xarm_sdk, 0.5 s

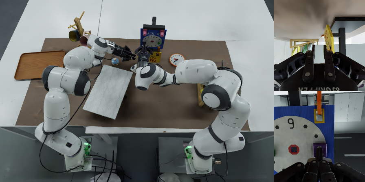R 639 -37 244, 100 -5 2, 5 100 3, 1. L 629 38 113, -5 -88 -47, 100 -6 1, 24. Camera -168 -4 1145, 44 1 -90, 2 -100 0
right.set_servo_cartesian([639.5, -37.3, 243.9, 61.5, 87.9, 58.6])
right.set_gripper_position(5)
left.set_servo_cartesian([629.3, 37.6, 112.7, 179.0, 62.0, 85.5])
left.set_gripper_position(230)

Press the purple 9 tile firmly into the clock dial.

right.set_servo_cartesian([623.0, -36.1, 244.7, 46.2, 88.5, 42.8])
right.set_gripper_position(0)
left.set_servo_cartesian([629.3, 37.6, 112.4, 179.0, 62.0, 85.5])
